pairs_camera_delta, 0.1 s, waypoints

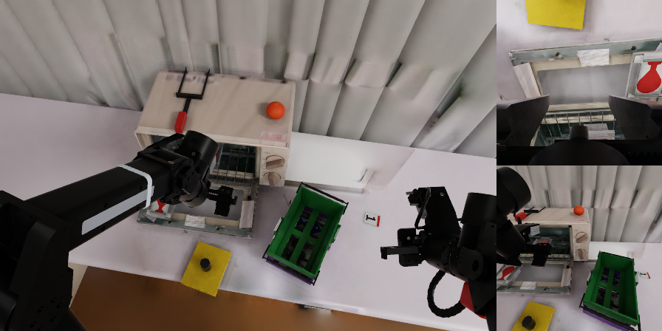R 296 135 599, -2 4 100, -100 5 -2, 29. L -103 82 746, 8 29 95, -97 -19 14, 75. Camera 793, 0 -53 -84

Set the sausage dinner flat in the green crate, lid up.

R: position x=+0 y=+0 z=+0 rotation rx=-0.3 ry=-0.2 rz=+0.3 grip=+1 | L: position x=-51 y=-1 z=+16 rotation rx=+0.3 ry=+1.2 rz=+2.3 grip=+2
